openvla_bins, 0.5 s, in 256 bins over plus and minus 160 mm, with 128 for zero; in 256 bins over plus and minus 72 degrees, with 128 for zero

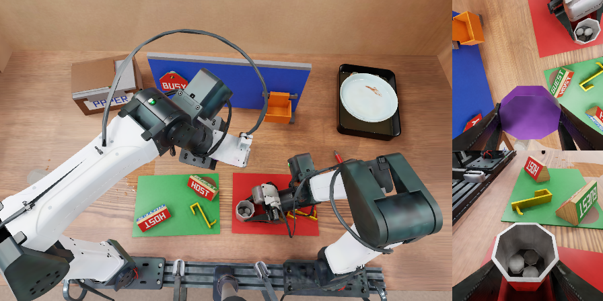R 62 163 779, -90 30 32, -13 -88 45, 46. L -27 -5 635, 27 16 95, -25 96 -9, 54. Camera 799, 1 -45 -89

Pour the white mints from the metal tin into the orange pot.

151 64 96 134 151 134 0 75 134 115 158 143 104 36
